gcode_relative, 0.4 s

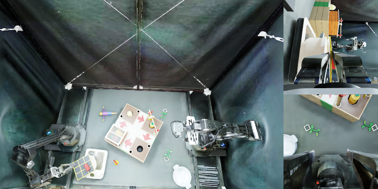R -3 -291 284, 2 23 -97, 100 0 2, 59. L -187 383 107, 52 -86 -2, 4 0 100, 3. Camera -220 -21 1244, 43 -1 -90, 3 -100 3

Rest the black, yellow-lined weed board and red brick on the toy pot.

T1 G91 G1 X0.0 Y0.0 Z0.0 A0.0 B0.0 C0.0 S59.8
T2 G91 G1 X7.3 Y-3.9 Z6.6 A-0.3 B-0.1 C-1.2 S0.0
